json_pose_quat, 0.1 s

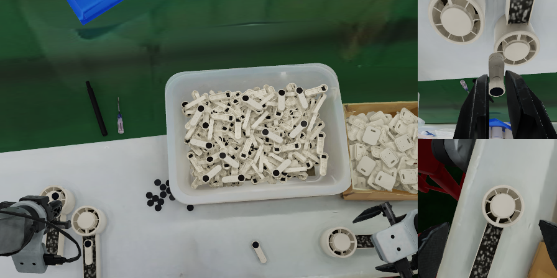R 131 -294 111, -16 53 -83, 96 27 -1, 80. L 251 259 117, 29 -7 -95, 14 99 -3, 12. Camera 149 -11 867, 26 -2 -97, -10 -100 0
{"right": {"position": [0.131, -0.294, 0.111], "rotation": [0.234, -0.581, -0.760, -0.171], "gripper": 0.080}, "left": {"position": [0.251, 0.259, 0.117], "rotation": [0.149, 0.065, 0.986, -0.023], "gripper": 0.012}}

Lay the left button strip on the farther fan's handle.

{"right": {"rotation": [0.234, -0.580, -0.761, -0.171], "gripper": 0.081}, "left": {"position": [0.243, 0.275, 0.121], "rotation": [0.138, 0.059, 0.989, -0.005], "gripper": 0.000}}
